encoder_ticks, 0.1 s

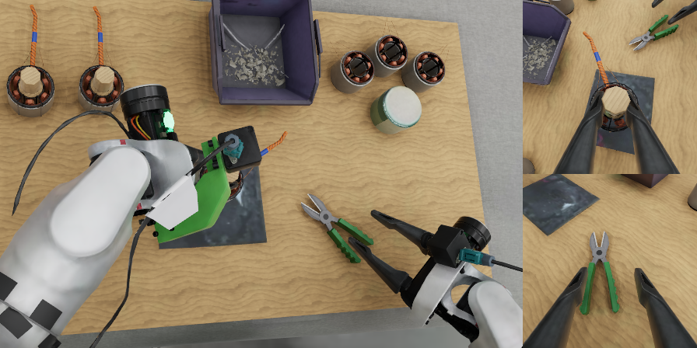R joints 11 -32 11 -5 16 26 3, 221 -158 56, 67 59 -46, 66 -75 0, 41. L joints -40 27 -45 5 -40 -41 37, 278 24 118, 14 -78 -61, -98 -18 1, 18. Camera 161 202 712, 18 -33 -93, -10 -94 32
2168,1681,2171,1991,2235,2349,2083,41,1591,2360,1532,2109,1590,1582,2468,18

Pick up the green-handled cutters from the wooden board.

2170,1671,2177,1993,2233,2352,2070,41,1507,2388,1406,2172,1586,1541,2357,7
